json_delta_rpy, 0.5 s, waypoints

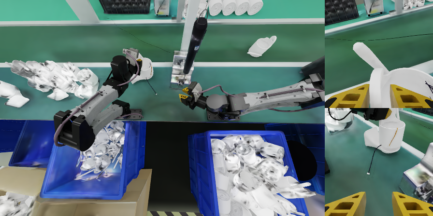R 77 -34 175, 55 78 -31, 82 -57 1, 26. L 295 225 168, 91 -24 -33, -29 -95 -12, 19. Camera -154 53 692, 28 3 -96, 2 -100 -3

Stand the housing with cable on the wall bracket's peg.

{"right": {"position": {"x": 0.2, "y": 0.2, "z": 0.3}, "rotation": {"roll": 0.0, "pitch": 0.0, "yaw": 0.1}}, "left": {"position": {"x": 0.1, "y": 0.0, "z": -11.8}, "rotation": {"roll": -0.1, "pitch": 0.2, "yaw": -0.3}, "grip": 0.00}}
